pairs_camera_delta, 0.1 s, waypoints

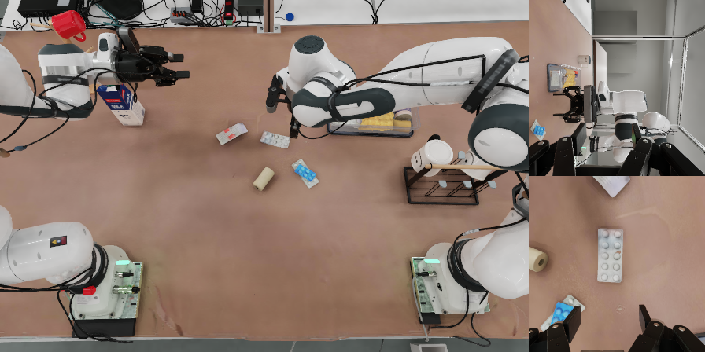R 106 -165 1061, 0 40 92, 22 -89 39, 73. L -221 -299 863, 100 -3 -1, -2 -36 -93, 61. Camera 1038, -2 -36 -93

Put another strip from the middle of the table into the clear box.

R: position x=-32 y=-1 z=+17 rotation rx=+1.8 ry=+1.6 rz=+0.6 grip=-1 | L: position x=+0 y=+0 z=+0 rotation rx=-0.2 ry=+0.1 rz=+0.1 grip=-1
